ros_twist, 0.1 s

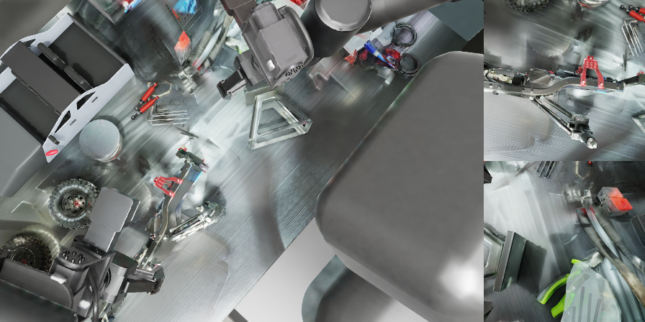R 323 -131 126, 15 1 -99, -32 -94 -5, 107. L 264 239 155, 2 -24 -97, -95 -31 6, 107. Camera 138 107 898, 13 -14 -98, -74 -67 0

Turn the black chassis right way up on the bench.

right_twist: {linear: {x: 0.004, y: -0.015, z: -0.011}, angular: {x: 0.03, y: 0.18, z: -0.18}}
right_gripper: {position: 0.107}
left_twist: {linear: {x: 0.004, y: -0.017, z: -0.012}, angular: {x: 0.10, y: 0.07, z: -0.19}}
left_gripper: {position: 0.107}
